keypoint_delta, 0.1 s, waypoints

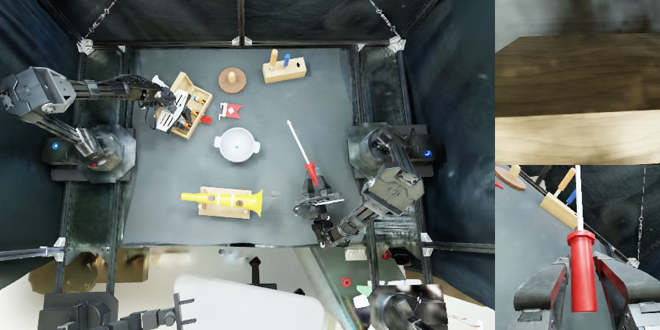R 216 958 184, -18 -3 98, 76 -64 12, 22. L -205 1032 367, 23 97 -11, 44 0 90, 18. Camera 1058, 1 98 21, 100 -1 0

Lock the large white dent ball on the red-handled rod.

R514498480489460493453481486 L500500501492501482508500515
